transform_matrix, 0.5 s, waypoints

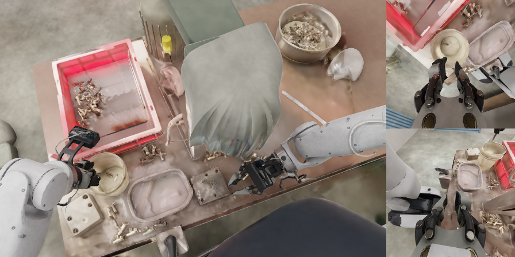R 276 -118 172, 0 92 -39, 100 0 -1, 18. L 482 211 188, 22 -22 -95, -71 -71 0, 18. Camera 203 42 937, 34 -17 -92, -45 -89 0
right matrix: 0.006 1.000 0.001 0.276 0.392 -0.003 0.920 -0.118 0.920 -0.005 -0.392 0.172; gripper: 0.018
left matrix: 0.674 -0.706 0.218 0.482 -0.671 -0.708 -0.221 0.211 0.310 0.003 -0.951 0.188; gripper: 0.018

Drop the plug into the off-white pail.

right matrix: 0.007 1.000 0.001 0.276 0.390 -0.003 0.921 -0.118 0.921 -0.006 -0.390 0.172; gripper: 0.019
left matrix: 0.672 -0.706 0.222 0.483 -0.671 -0.708 -0.220 0.212 0.313 -0.002 -0.950 0.194
